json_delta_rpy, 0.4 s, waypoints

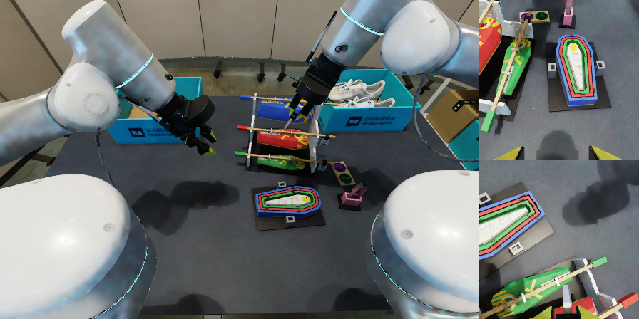R 642 -139 301, -2 33 -94, 48 83 28, 17. L 559 106 259, -2 -54 -84, -100 1 2, 48. Camera 141 35 736, 61 -2 -79, -3 -100 0

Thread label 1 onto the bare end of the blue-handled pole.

{"right": {"position": {"x": 76.1, "y": -122.2, "z": 22.0}, "rotation": {"roll": -10.2, "pitch": 4.3, "yaw": -31.6}, "grip": 0.00}, "left": {"position": {"x": -36.0, "y": 107.8, "z": 11.7}, "rotation": {"roll": 26.7, "pitch": -1.0, "yaw": -0.3}, "grip": 0.56}}
